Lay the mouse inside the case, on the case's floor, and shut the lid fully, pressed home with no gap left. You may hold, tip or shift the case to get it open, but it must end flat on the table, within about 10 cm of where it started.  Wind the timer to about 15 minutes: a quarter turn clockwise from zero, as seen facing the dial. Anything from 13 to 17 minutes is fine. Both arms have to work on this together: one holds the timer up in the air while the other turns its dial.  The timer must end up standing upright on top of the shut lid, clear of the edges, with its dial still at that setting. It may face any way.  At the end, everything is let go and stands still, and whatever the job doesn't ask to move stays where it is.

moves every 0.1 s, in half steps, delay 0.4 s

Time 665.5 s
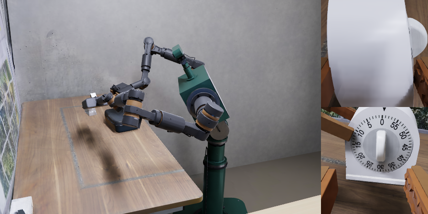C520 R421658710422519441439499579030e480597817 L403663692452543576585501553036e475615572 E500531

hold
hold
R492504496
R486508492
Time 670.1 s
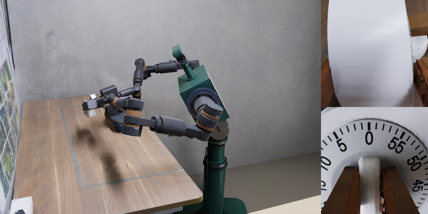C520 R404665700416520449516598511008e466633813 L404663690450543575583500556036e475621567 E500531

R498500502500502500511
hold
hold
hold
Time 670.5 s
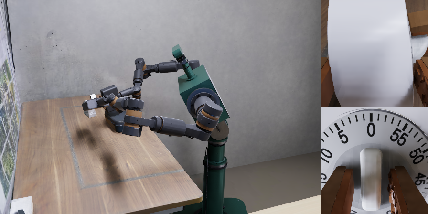C520 R404665700417519448516598512021e466632813 L404663690450543575583500556036e475621567 E500531

R512496506
R522494514
R534490534e514456528
R543486551500498500500e521444542
R531486544
R518494532
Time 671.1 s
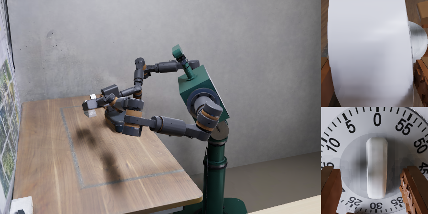C520 R406664699417519448515598511027e467631813 L404663690450543575583500556036e475621567 E500531

R508498516
R500500504e504486498
Re502486494
hold
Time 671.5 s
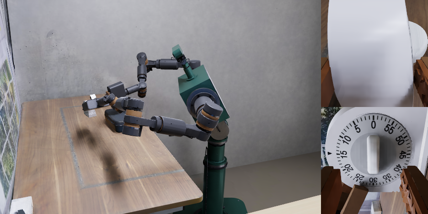C520 R414662708418520447516598512027e469624820 L404663690450543575583500556036e475621567 E500531

hold
hold
R494500510
R488498518
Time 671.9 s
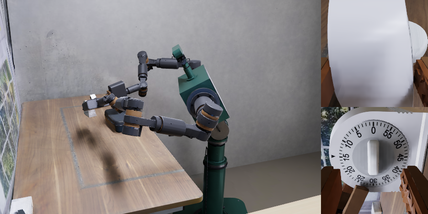C520 R414662710417519447516598511027e470622821 L404663690450543575583500556036e475621567 E500531

R473498540
R459500559
R447500575e525488560
R441500585e531486564 L502500500
R449498575 L514500508
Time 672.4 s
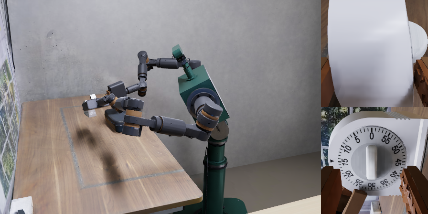C520 R413662712418520447516598512027e471622824 L404663690450543575583500556036e475621567 E500531

R459500559 L524498518
R474500536 L548500531
R488498518 L567500543
R496500506e504480496 L583502557
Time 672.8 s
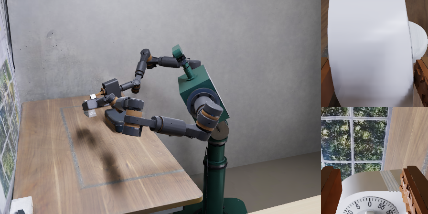C520 R402662727418520447516598512027e476621836 L404662690449543575583500556036e475622567 E500531

Re504478490 L595502565
L601504567502502500490
L601502567
L585506557
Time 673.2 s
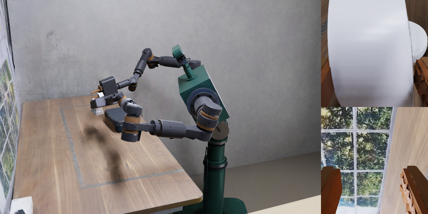C520 R397662733417519447515598511027e478621841 L415662697449543575583500556036e473628569 E500531

L569510545
L540528525
Re502486494 L518542512
Re502484494 L506534504
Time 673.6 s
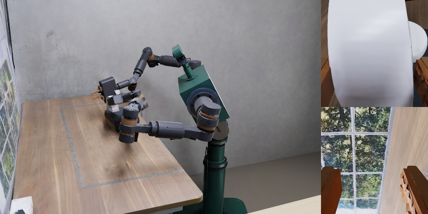C520 R397662734417519448516598511027e479619841 L436663711449542575583500556036e469634579 E500531

L502524500
L500518500
L500516500
L500508500
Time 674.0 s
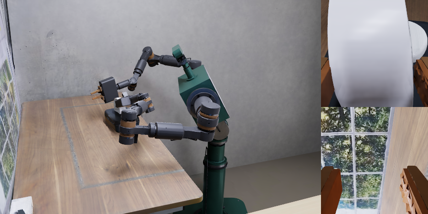C520 R396662734417519448516598511027e479618840 L443669717450542576584500555035e467640585 E500531

hold
hold
hold
hold
